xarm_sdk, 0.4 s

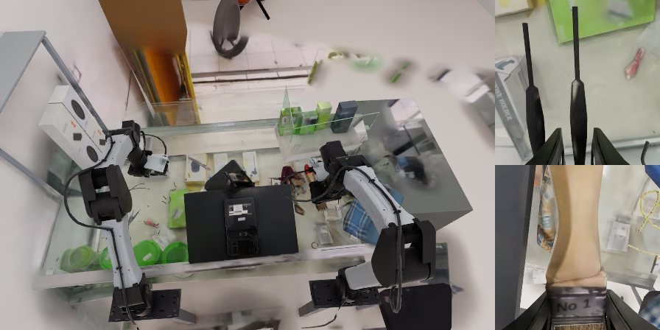R 275 -257 110, 11 12 -99, 22 -97 -9, 36. L 467 362 14, 5 -1 -100, -99 15 -6, 21. Camera -103 -3 937, 53 -3 -85, -6 -100 0
right.set_servo_cartesian([275.1, -257.3, 110.3, -174.8, -7.9, 12.0])
right.set_gripper_position(313)
left.set_servo_cartesian([467.5, 361.8, 14.0, -176.8, -0.3, -98.7])
left.set_gripper_position(179)

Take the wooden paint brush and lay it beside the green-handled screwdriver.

right.set_servo_cartesian([285.8, -205.6, 118.3, -166.4, -23.3, 20.8])
right.set_gripper_position(0)
left.set_servo_cartesian([462.9, 360.8, 54.2, -172.2, 0.3, -98.3])
left.set_gripper_position(188)
